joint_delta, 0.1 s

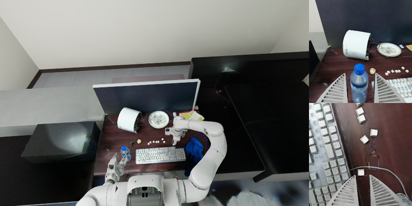R joints 18 -45 -118 -96 41 -51 37, 488 -227 48, 1 2 -100, 98 -20 0, 26. L joints 152 20 -6 -171 -16 28 15, 311 203 256, 86 -8 -50, -9 -100 0, 60. Camera -127 -43 1339, 65 -2 -76, -5 -100 -3

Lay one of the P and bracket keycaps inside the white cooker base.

R475510502523500518488498 L500500500500500500500501
